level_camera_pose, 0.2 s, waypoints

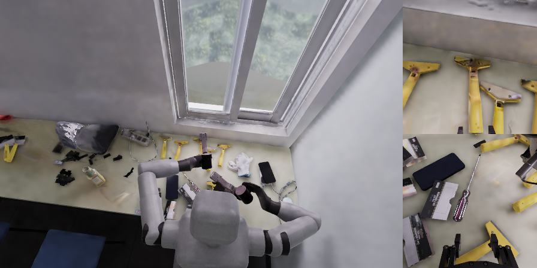R 75 1203 399, -59 71 40, 56 0 83, 47. L 21 1247 629, -7 82 57, 99 0 13, 41. Camera 1328, 1 84 54, 100 -1 0
R519801350441571540556500583047 L505812407493582557599500513041

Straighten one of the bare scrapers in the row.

L505813408495583556599498512037
